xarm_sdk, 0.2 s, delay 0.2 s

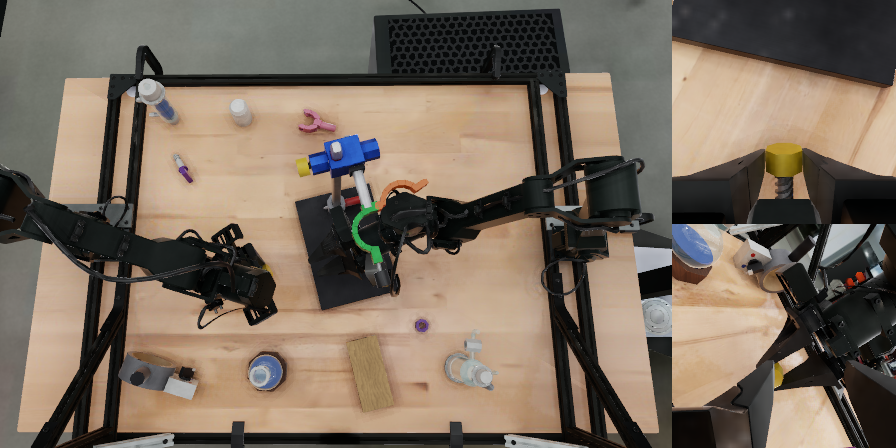R -55 32 134, -38 90 -21, 42 37 83, 36. L -60 139 52, 12 -36 -93, -90 -44 5, 26. Camera -160 -3 949, 21 1 -98, 0 -100 -1
right.set_servo_cartesian([-55.3, 31.6, 133.8, 104.5, -31.1, -164.9])
right.set_gripper_position(388)
left.set_servo_cartesian([-59.6, 138.7, 51.8, 176.7, -22.0, -62.5])
left.set_gripper_position(273)

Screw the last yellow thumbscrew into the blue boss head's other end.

right.set_servo_cartesian([-55.2, 31.5, 133.6, 104.6, -31.2, -165.0])
right.set_gripper_position(390)
left.set_servo_cartesian([-65.6, 122.0, 73.7, 172.0, -23.3, -61.3])
left.set_gripper_position(0)
